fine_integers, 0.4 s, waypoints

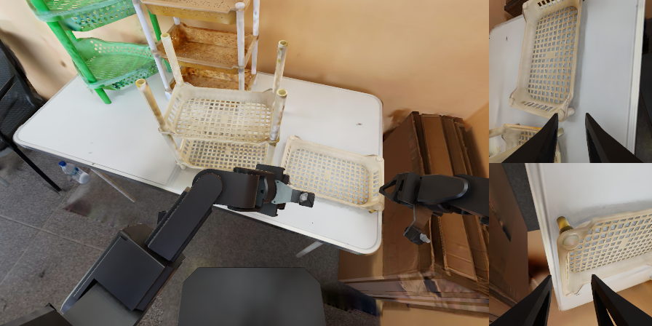R 428 -341 72, 39 17 -91, 28 92 29, 41. L 425 -70 100, 30 -61 -74, -86 16 -48, 29. Base. Camera 219 26 586, 50 0 -87, 0 -100 0
42779,-34067,7248,4702,27137,3358,4145,42519,-6980,10028,16376,-23004,10889,2869,0,0,0

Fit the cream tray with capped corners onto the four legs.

43680,-34744,7788,4624,26979,3150,4243,44453,-10157,6747,16119,-24472,9815,2904,13,-3,1
